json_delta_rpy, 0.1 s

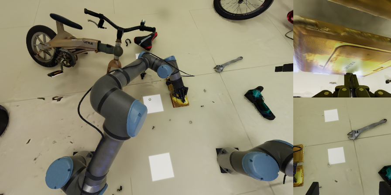R 375 -502 427, 49 2 -87, 1 -100 -2, 87. L 392 -208 26, -68 -39 -62, 50 -87 0, 6. Camera 108 74 817, 37 -2 -93, -2 -100 1

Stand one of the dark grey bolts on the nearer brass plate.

{"left": {"position": {"x": 0.1, "y": 1.0, "z": -1.7}, "rotation": {"roll": 0.5, "pitch": -0.4, "yaw": 0.1}, "grip": 0.22}}
